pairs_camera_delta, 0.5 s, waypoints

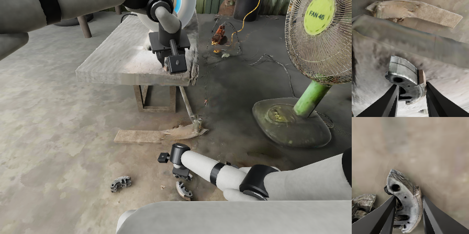R 30 260 801, 0 69 72, 31 -68 66, 32. L -24 -169 542, -8 42 91, -97 18 -16, 32. Base. Camera 775, 0 -69 -72

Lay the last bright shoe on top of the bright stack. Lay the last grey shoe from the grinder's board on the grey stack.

R: position x=-6 y=-26 z=-40 rotation rx=-0.6 ry=-4.1 rz=-3.3 grip=-32 | L: position x=-24 y=+41 z=-44 rotation rx=-1.2 ry=-4.9 rz=-5.4 grip=-32 | base forward=+0 left=+0 turn_left=+0.0
